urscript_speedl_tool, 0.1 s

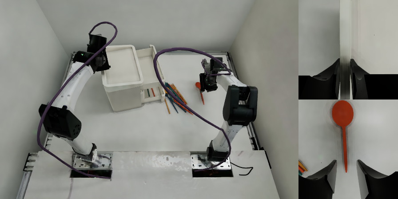R 338 882 575, -2 91 41, 100 -1 7, 34. L -239 687 591, -18 70 69, 97 0 24, 15. Camera 950, 0 87 50, 100 0 0

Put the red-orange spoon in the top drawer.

speedl(in_tool([-0.004, 0.001, 0.007, 0.00, 0.00, 0.00]), a=5) # right
rq_move(159) # right
speedl(in_tool([0.000, 0.000, 0.000, 0.00, 0.00, 0.00]), a=5) # left
rq_move(255) # left
